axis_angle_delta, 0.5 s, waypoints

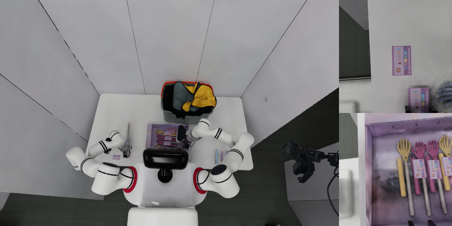R 270 -114 116, 0 23 -97, 100 -9 -2, 25. L 222 279 27, -1 0 -100, 100 -5 -1, 32. Camera -104 -16 1292, 46 1 -89, 2 -100 0

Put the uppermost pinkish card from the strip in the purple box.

right position: -3.2 -10.2 -1.9; rotation: -0.14 0.18 -0.97 39.3; gripper: 2.5
left position: 1.6 -8.2 8.2; rotation: 0.17 -0.61 0.78 0.8; gripper: 2.2
